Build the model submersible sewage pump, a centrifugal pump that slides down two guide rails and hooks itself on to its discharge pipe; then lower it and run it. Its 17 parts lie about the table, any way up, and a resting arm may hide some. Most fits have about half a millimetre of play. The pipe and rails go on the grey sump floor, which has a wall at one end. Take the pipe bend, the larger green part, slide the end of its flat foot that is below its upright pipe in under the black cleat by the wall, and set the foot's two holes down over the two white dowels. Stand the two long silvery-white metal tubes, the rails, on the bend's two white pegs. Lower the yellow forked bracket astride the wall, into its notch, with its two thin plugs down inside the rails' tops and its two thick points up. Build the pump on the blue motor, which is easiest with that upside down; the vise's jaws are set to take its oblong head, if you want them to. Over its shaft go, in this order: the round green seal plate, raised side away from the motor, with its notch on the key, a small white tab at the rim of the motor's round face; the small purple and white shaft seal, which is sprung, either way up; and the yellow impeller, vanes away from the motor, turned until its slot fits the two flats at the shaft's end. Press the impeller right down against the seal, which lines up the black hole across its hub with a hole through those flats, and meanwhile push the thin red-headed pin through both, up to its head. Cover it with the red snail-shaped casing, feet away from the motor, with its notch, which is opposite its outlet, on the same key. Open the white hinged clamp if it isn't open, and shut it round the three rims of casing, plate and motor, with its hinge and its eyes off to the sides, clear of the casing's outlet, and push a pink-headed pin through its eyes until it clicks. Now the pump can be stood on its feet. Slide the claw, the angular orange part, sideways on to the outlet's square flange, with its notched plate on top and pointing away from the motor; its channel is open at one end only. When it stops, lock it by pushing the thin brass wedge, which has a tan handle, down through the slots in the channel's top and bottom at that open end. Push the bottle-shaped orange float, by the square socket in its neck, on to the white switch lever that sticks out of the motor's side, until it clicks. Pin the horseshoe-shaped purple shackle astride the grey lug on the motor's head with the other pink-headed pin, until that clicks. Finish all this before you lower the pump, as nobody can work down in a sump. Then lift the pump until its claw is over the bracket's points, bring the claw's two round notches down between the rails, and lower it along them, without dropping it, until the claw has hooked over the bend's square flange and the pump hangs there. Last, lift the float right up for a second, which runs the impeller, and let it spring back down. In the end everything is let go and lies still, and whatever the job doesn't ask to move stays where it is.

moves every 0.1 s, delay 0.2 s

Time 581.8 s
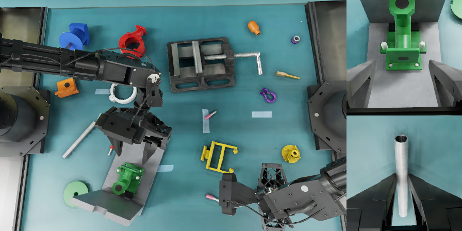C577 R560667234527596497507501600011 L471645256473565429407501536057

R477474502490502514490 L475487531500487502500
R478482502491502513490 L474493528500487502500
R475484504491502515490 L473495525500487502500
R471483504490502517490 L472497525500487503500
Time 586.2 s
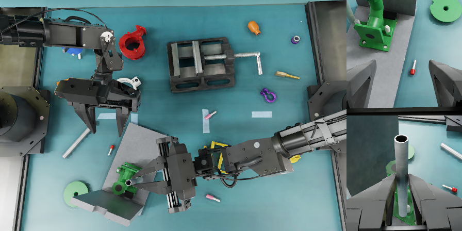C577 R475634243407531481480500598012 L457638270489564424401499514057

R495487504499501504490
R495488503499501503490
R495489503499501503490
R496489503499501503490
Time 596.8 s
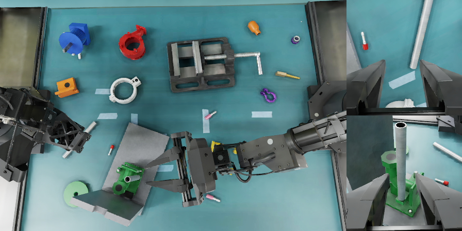C577 R482633247405525483482499598028 L435645271501600491413505549036

L487512499518511492500
L491510499514509493500
L496510501508506496500
L499510501504504498500
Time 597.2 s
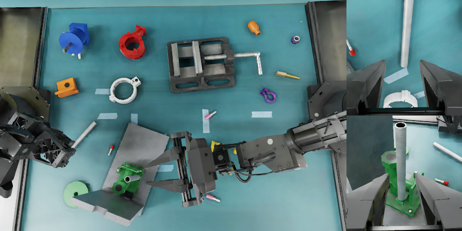C577 R482633247405525483483499598028 L428650270513598515420501560036

L500510502502502499500
L500510501
L500510500
L500511500
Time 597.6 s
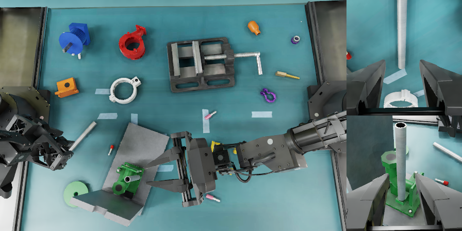C577 R482633247405525483483499598028 L427652271516597519422500562036

L500509500
L500505500
L500503500
L501502500
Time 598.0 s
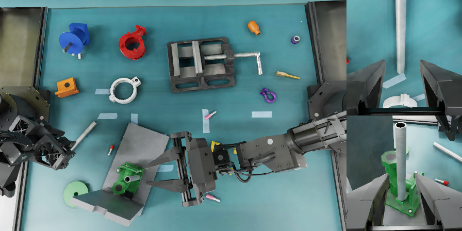C577 R482633247405525483483499598028 L427655271516597519421500562036

L501502500
L501502499
hold
hold
hold
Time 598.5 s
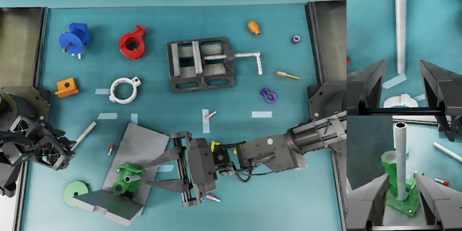C577 R482633247405525483483499598028 L427655271516597520422500562036

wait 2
L498509497
L497517493
L496520492501502500500
L498514494
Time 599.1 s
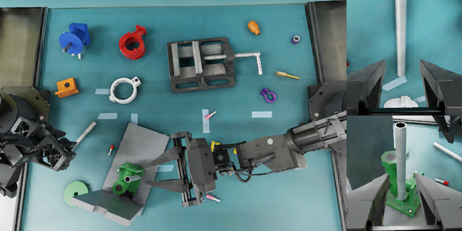C577 R482633247405525483483499598028 L427657270516597520422500562036

L499512498
L500511501
L501510501
L501509501
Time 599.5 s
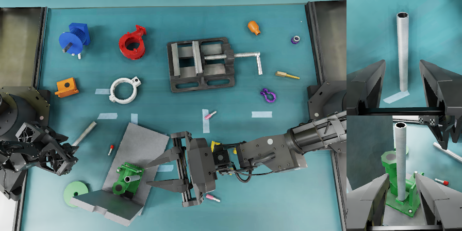C577 R482633247405525483483499598028 L426663268517596521423500564036

L501507501
L501507502
L501508502
L501507503
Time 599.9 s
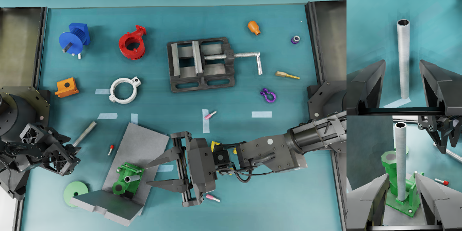C577 R482633247405525483483499598028 L427666268517596520424500564036

L500504503
L500502503
L500501503
L500500503
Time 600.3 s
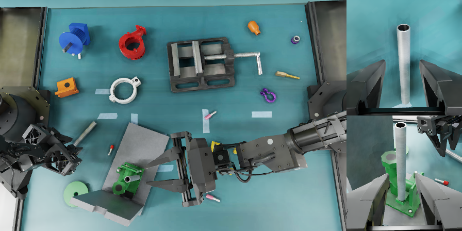C577 R482633247405525483483499598028 L427667268517596520424500565036

L500500503
hold
hold
hold
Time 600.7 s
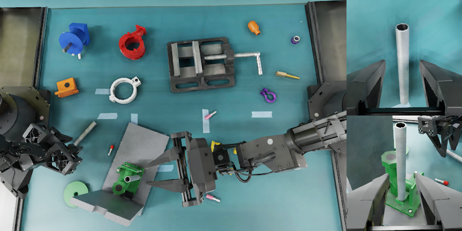C577 R482633247405525483483499598028 L427668269517596521423500564036

hold
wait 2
L501500499499500500463
L501500500500500500463
L500500499500500500477
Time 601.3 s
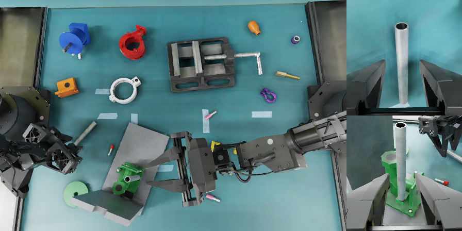C577 R482633247405525483483499598028 L427668269517596521423499564036

L500500499500500500489
L500500499500500500489
L500500499500500500489
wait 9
R511493501 L502487499497499500490
R520487505 L504474498495498501490
R531482507 L509471496490495502490
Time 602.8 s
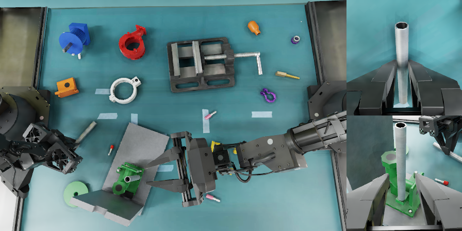C577 R483633247405525483483499598028 L427667269516597521423499564011

R537483508500499500500 L513475495485493503490
R531488506 L512483496486493502490
R529490506 L515483494484491502490
R531493507501498500500 L516481492482491503490
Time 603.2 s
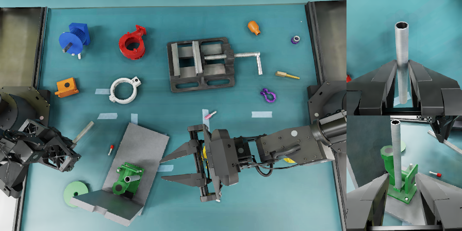C577 R492628250405525484483500599028 L428660268511599510421503561011

R522494504 L519479492480489503490
R511498500 L520479492479488503490
R503500499 L520479491478489504490
R502501499 L520479491478489504490
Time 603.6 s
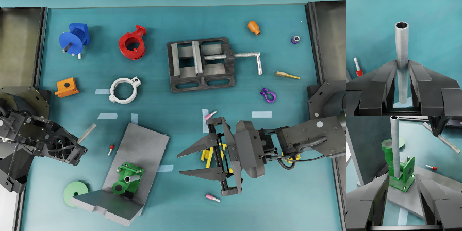C577 R501626252405525483482499598028 L432656265505599490415510552011

R501500499 L521479491478489504490
R501501499 L521479491479489504490
L521479491479489504490
L521479491478490504490
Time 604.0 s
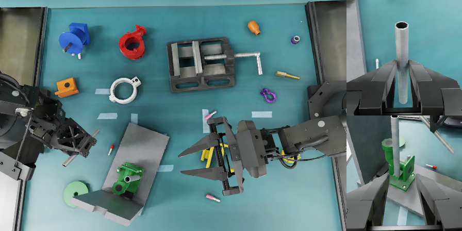C577 R501626253405525482482499598028 L437650262502594466409515538011

L521479492478490504490
L522478492478489504490
L521478492478489504490
L521478492478490504490
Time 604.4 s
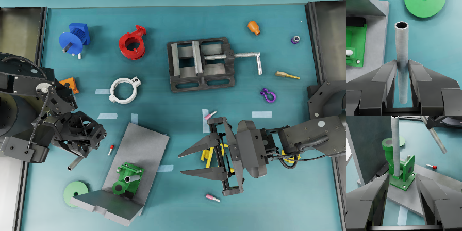C577 R501626253405525482481499598028 L441645258500585447405516525011

L521478493478490504490
L522478493479490503490
L522477493479490503490
L522477493478490503490
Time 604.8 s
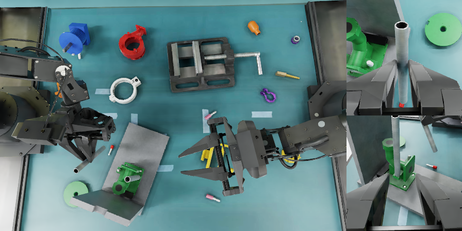C577 R501626252405525482481499598028 L448639254502566425401512508011

L522477494478489503490
L523478494478489503490
L522480494480490502490
L521481495482491501490
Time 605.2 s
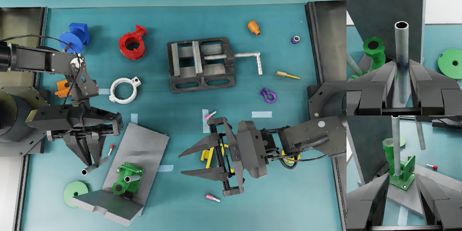C577 R501626252405525482481499598028 L453633251507546412400505495011

L518484497486493500490
L513491500491495499490
L510497501496497498490
L508500501498498497490
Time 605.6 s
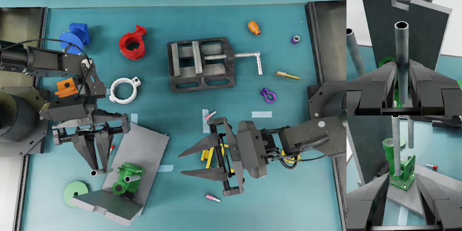C577 R501626252405525482481499598028 L458629248513530406401498486011

L507502502499499497490
L507502501499499497490
L507501501499499497490
L506499501499499497490
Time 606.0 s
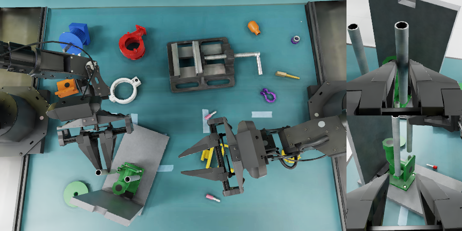C577 R501626252405525482481499598028 L460632248514528405401497484011

L505495501499499497490
L504495501500499497490
L504495501500499496490
L504496501500499497490
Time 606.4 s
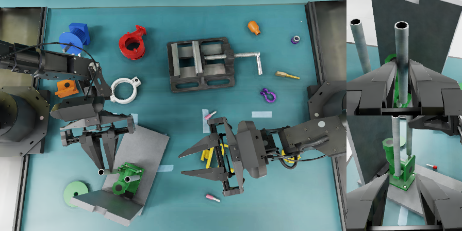C577 R501626252405525482481499598028 L461633248515528405401497484011

L503496501500500497490
L502496501
L502496500
L501497500
L501497500
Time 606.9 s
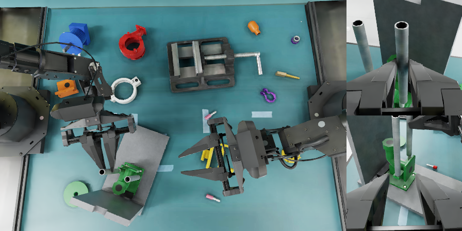C577 R501626252405525482481499598028 L461632248516528405401499484011

L500497500
L500497500
L500498500
hold
hold
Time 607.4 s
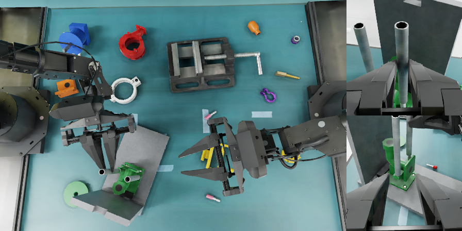C577 R501626252405525482481499598028 L461632248516527405401500484011

hold
L500501501
L500502503499499500490
L500502502
L500502502
L500503502
L500503502
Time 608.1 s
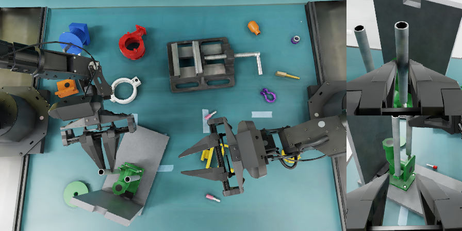C577 R501626252405525482481499598028 L462631248516527405401501484011

L499503502
L499503502
L499503501
L499503500
L499502500
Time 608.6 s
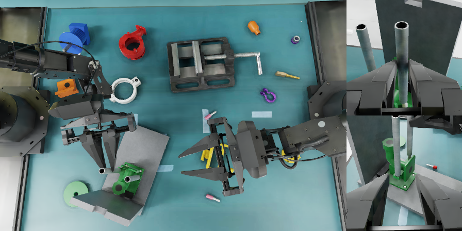C577 R501626252405525482481499598028 L462631249517527405401501483011

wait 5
L500501500
L499502500
L499503500
L500504500
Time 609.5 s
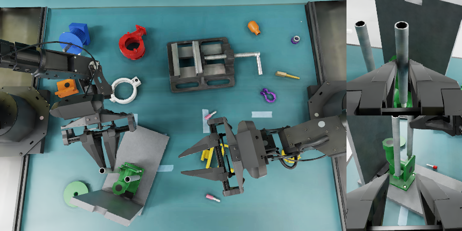C577 R501626252405525482481499598028 L462632249516526405401500483011

L500505500501501500490
L500504500
L500503500
hold
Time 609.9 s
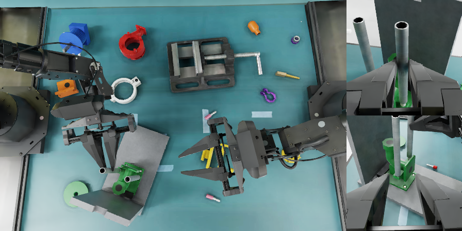C577 R501626252405525482481499598028 L461633249516526405401500483011

hold
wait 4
L500503500
L500505500
L500507500
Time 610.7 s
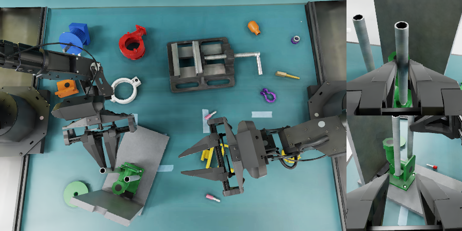C577 R501626252405525482481499598028 L461634249516527405401500484011

L499507500
L499505499
L499503499
L499502499
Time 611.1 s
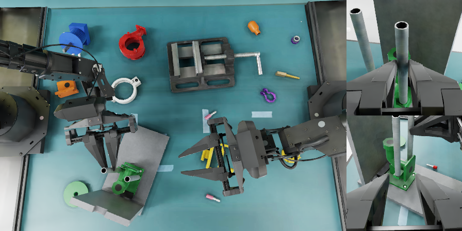C577 R501626252405525482481499598028 L461636249515527405401501484011

L499502499
L499502499
L499502499
L499502500
hold
L498501499
L498501499
L499501500
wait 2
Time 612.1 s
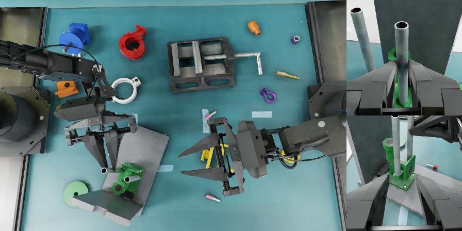C577 R501626252405525482481499598028 L461636249516526405401501484011

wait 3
L500501500501500501517
L500501500501500501517
L500501500500500501514
L501497500
L501497500
L501497499
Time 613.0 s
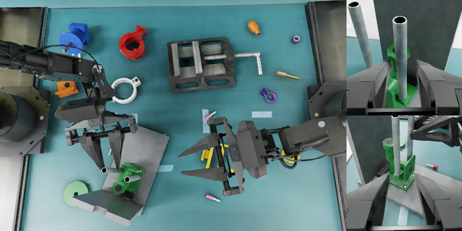C577 R501626252405525482481499598028 L461637249516528405401500484027

L501497500
hold
hold
hold
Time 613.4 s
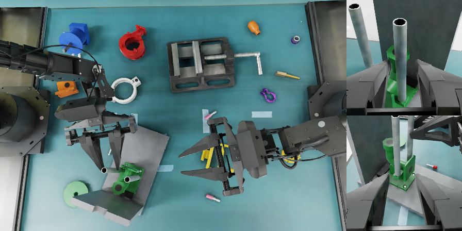C577 R501626252405525482481499598028 L461637249516527405401500484027

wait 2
R507499502498500496500 L499498506
R515499504497499491500 L499496512500500498500
R515503506495500485508 L498492523
R512510507494500480508 L497489531
R508515510493501478510 L490484531501495497500
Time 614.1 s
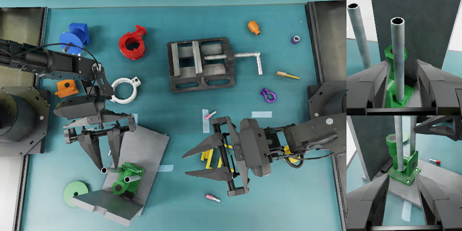C577 R504625252407531480480503598029 L460636250515527405401499485027

R504513509494502478506 L484480527502491497500
R503511509496502479509 L472482519503487497500
R502510508497502479506 L464487513503483497500
R500505506497501486500 L473494507502487498500
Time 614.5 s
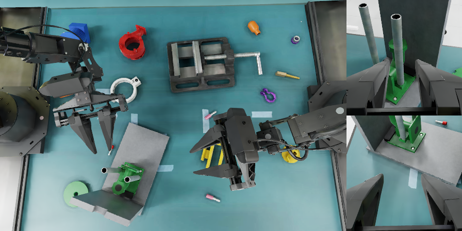C577 R508631254418553478484516597042 L456630260522527406403502478027

R500506506496502485506 L474496506502486497500
R500509506495504481506 L469496506501484497500
R501513506497504478508 L477497506501488497500
R502514508498504477505 L490500504500494499500
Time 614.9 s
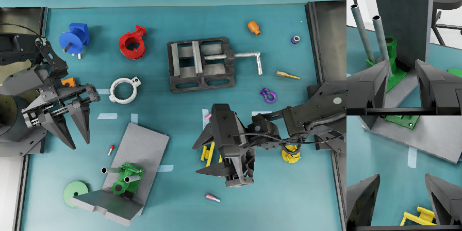C577 R509633255429566477487520597048 L447627262536528411407506464027

R502514508499504477508 L497502500
R502513508500504477506 L498503500
R502513508501504477506 L499503500
R502512507501504477500 L499503500
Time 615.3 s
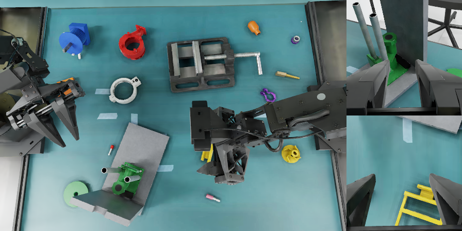C577 R511638257451584478500525597059 L442626263546528416411509455027

R502512507502504477500 L500502501
R502512507503504477500
R502512507504505477500
R502511507504505477500
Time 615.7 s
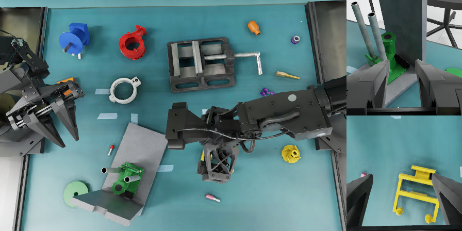C577 R513642258476595481511522597063 L442626263546528415411508455027

R502510507505505477500
R503510508505504477500
R503510508506504478500
R502510507506504478500
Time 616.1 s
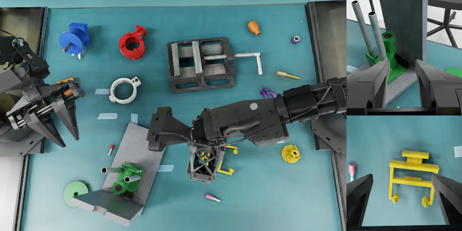C577 R514646259503599487521512597063 L442627263546528416411508455027

R502510506504503485500
R501509504502502493500
R500507503
R500507503
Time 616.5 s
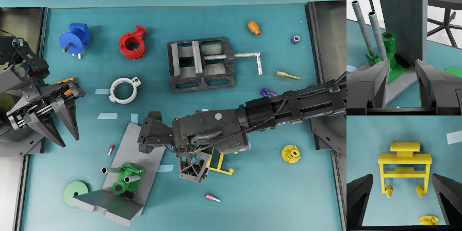C577 R516651260524597493525501597063 L442627263546528416411508455027

R501508503
R503510503
R504508503
R503505503
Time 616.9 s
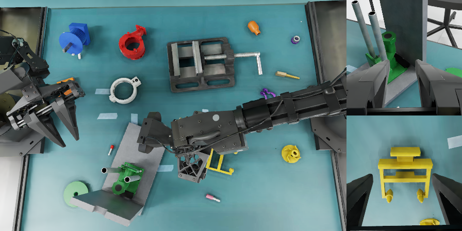C577 R515653261523597493526501597063 L442627263546528416411508455027

R502503502
R502503502
R502502502
R502501502
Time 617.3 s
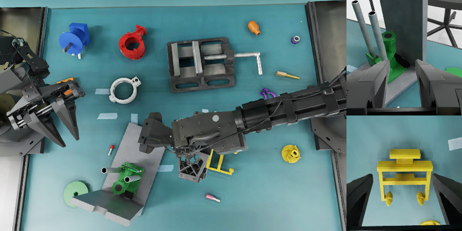C577 R515654261523597493526501597063 L442627263546528416411508455027

R501501502
R501501502
hold
hold
hold
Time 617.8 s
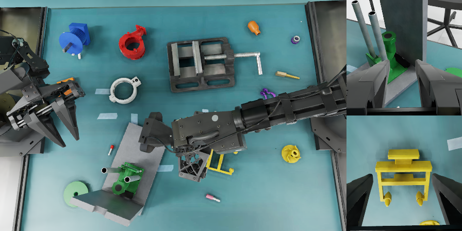C577 R516654261524597493526500596063 L442627263546528416411508455027

hold
R501510500
R503518500
R503521500
R502514499
R501512498
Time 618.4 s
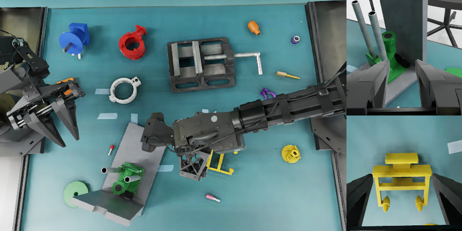C577 R517658261525597493527500596063 L442627263546528416411508455027

R502511498
R502511498
R502509498
R501508498
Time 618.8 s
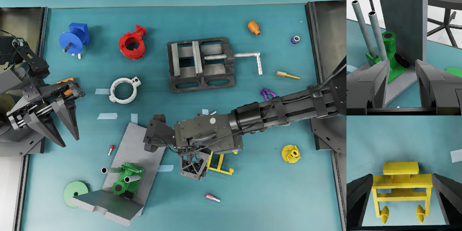C577 R517662261525597493527500596063 L442627263546528416411508455027

R501508497
R502508497
R502507497
R501504497
